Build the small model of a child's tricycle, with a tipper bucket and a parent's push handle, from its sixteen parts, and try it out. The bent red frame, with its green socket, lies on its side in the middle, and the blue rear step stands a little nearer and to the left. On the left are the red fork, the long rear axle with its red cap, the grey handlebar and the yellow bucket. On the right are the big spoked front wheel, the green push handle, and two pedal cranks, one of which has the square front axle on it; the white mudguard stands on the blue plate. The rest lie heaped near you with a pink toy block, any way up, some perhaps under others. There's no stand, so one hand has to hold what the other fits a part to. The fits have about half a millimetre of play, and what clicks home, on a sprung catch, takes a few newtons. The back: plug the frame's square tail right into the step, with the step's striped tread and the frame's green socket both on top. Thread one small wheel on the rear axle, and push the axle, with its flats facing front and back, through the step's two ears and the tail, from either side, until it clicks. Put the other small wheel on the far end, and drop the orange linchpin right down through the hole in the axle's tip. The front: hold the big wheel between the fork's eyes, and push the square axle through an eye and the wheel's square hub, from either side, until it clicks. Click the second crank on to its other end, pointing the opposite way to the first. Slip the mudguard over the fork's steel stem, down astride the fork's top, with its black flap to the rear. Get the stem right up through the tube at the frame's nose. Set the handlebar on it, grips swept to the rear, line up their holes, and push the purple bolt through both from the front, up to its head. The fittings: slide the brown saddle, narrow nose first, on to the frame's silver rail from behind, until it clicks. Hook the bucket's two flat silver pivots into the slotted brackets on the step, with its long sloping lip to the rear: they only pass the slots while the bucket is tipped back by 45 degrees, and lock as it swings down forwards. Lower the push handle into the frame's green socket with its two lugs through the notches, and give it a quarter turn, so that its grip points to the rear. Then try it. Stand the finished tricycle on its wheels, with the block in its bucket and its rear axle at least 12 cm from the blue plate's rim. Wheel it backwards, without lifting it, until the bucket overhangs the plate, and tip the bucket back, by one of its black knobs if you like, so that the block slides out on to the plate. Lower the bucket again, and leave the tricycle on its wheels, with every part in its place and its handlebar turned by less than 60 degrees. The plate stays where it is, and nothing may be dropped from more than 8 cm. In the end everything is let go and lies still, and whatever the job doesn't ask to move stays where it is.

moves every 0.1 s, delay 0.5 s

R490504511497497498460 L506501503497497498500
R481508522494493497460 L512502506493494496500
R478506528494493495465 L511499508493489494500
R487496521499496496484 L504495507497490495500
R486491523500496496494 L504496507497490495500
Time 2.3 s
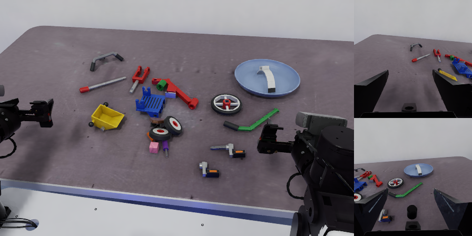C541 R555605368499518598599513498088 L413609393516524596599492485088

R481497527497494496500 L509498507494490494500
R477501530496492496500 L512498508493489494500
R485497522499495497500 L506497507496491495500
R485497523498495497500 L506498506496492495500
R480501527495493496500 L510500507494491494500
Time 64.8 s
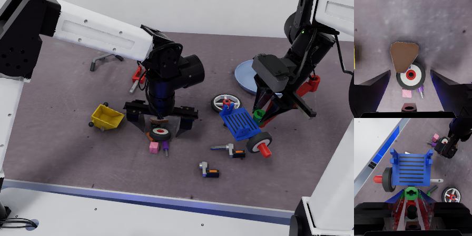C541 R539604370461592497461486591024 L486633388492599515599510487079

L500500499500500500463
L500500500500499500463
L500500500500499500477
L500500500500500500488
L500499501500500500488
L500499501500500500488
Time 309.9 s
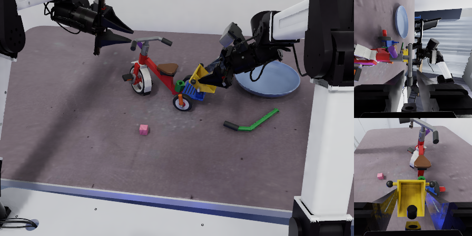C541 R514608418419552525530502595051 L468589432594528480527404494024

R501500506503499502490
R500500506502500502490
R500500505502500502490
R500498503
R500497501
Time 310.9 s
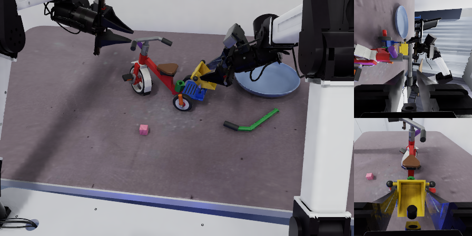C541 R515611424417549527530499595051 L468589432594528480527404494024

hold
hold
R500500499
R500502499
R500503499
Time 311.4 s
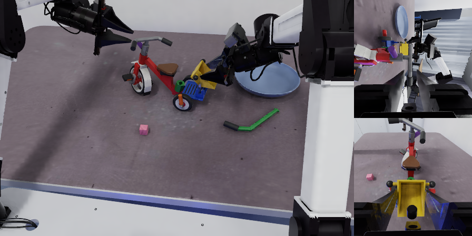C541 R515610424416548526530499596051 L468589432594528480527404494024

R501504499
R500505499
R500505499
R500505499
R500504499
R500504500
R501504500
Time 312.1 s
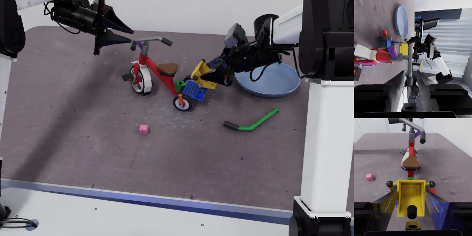C541 R515611424416548527529498596051 L468589432594528480527404494024

R500504500
R500503499
R500505499
R500507499
R500506500
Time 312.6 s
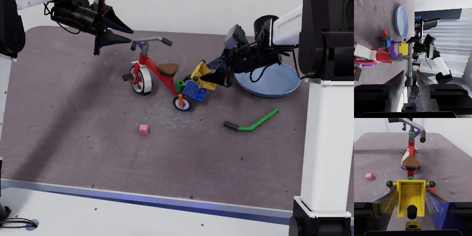C541 R515612424416548527529498596051 L468589432594528480527404494024

R500504500
R500503499
R500502499
R500502499
hold
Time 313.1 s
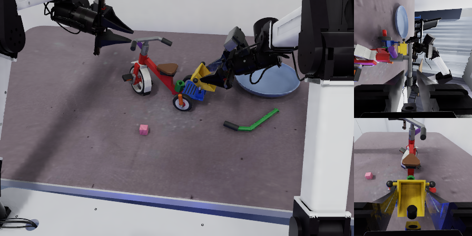C541 R515613424416548527529498596051 L468589432594528480527404494024

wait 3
R500503500
R500504501
R500506501
R500507501
R500506501
R500506500
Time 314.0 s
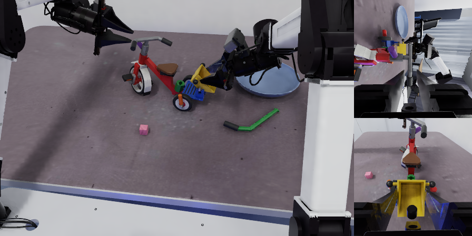C541 R515614424416548527529499596051 L468589432594528480527404494024

R500504500
hold
hold
hold
R499500500498500494490
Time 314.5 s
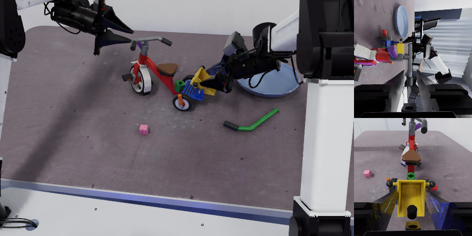C541 R515616424416548526529499596051 L468589432594528480527404494024

R497500501496500488490
R497500501495500483490
R498502500494500482490
R499503499494501483490
R499503499494501483490
R499502499494501483490
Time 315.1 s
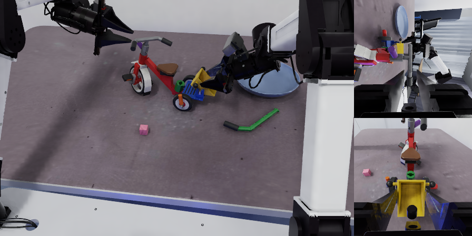C541 R514616424421556525530499596051 L468589432594528480527404494024

R499502499494501483490
R500502499494501483490
R500503499495500483490
R500503498495500482490
R500502499494501482490
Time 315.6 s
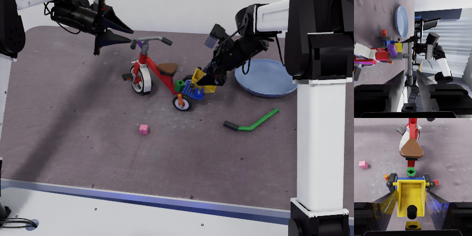C541 R513616425437575520529499596051 L468589432594528480527404494024

R501502498496501489490
R503502498498502495490
R503500499
R502500499
hold
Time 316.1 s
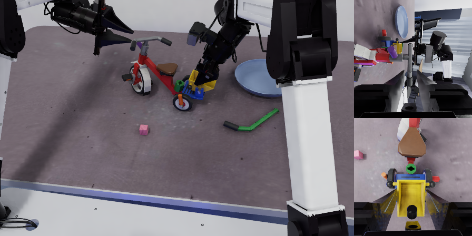C541 R511617425460591513527498596051 L468589432594528480527404494024

hold
hold
hold
R501499499499500500514
R501500499499500500512
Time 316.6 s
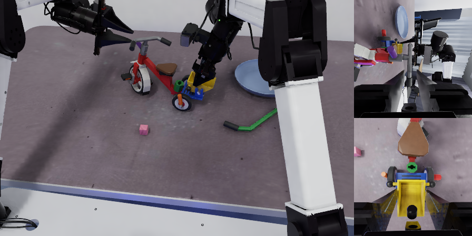C541 R511618425463592512528499596051 L468589432594528480527404494024

R500499500500500500508
hold
hold
hold
hold
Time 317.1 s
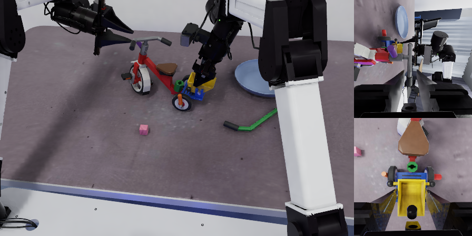C541 R512617424464593511528499596061 L468589432594528480527404494024

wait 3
R505487498
R510474496
R499477485499498500500
R484486476499495500500
R477495475498494500500
R474502476499494500500
R474506477499495500500
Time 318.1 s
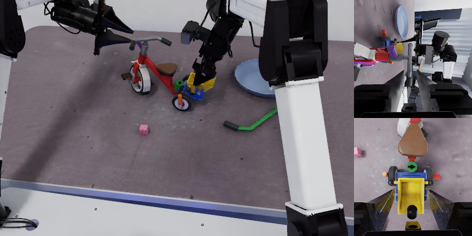C541 R513613425464592512529499596061 L468589432594528480527404494024

R473507477500495500500
R473509477500495500500
R473511478500495499500
R474513479500495499500
R476515479500496499500
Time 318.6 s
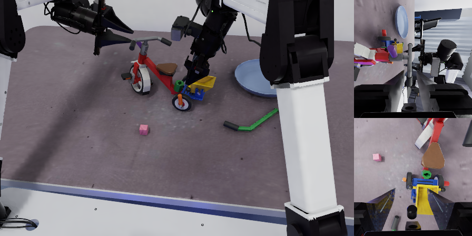C541 R503610414463593508521500598061 L468589432594528480527404494024

R478515481500496500500
R481513484500497500500
R485510488501498500500
R489509491501499500500
R491508493501499500500
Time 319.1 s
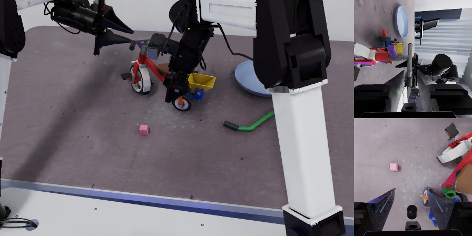C541 R490616402463593503511501599061 L468589432594528480527404494024

R493508494
R495506495500499499500
R496505496
R496506496
R496507496500499500500
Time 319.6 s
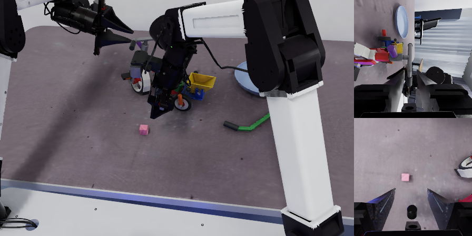C541 R482621396463593502507501600061 L468589432594528480527404494024

R496507495
R497506496
R499504498
R500503499
R501502499
